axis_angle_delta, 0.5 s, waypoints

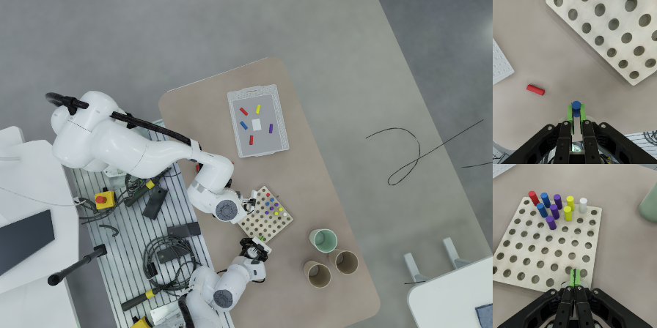R 421 -151 30, 55 34 -76, 53 -85 0, 0. L 356 80 67, 2 23 -97, -46 -86 -21, 12. Camera 406 -19 1437, 5 13 -99, 94 -35 0

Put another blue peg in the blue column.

right position: -0.2 -0.1 -0.3; rotation: -0.82 0.57 0.00 0.8
left position: 2.9 -3.6 2.3; rotation: -0.21 -0.97 -0.15 20.8; gripper: 0.0
